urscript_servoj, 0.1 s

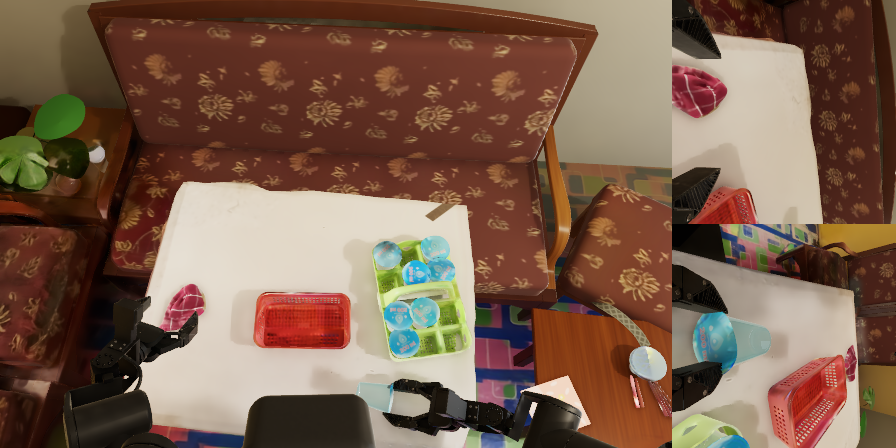R joints -2 -92 60 -125 -30 -16 16, 209 -152 58, 15 81 -57, 98 -17 1, 53. L joints 23 12 29 -155 -5 73 -47, 367 333 157, 78 -20 -59, -25 -97 1, 108. Camera 58 -40 1220, 45 3 -90, 6 -100 0
servoj([-0.0294, -1.6040, 1.0489, -2.1847, -0.5198, -0.2838, 0.2801]) # right
rq_move(130) # right
servoj([0.3975, 0.2159, 0.5013, -2.6979, -0.0919, 1.2813, -0.8274]) # left
rq_move(0) # left

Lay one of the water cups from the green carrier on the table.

servoj([-0.0266, -1.6004, 1.0514, -2.1760, -0.5216, -0.2976, 0.2751]) # right
rq_move(157) # right
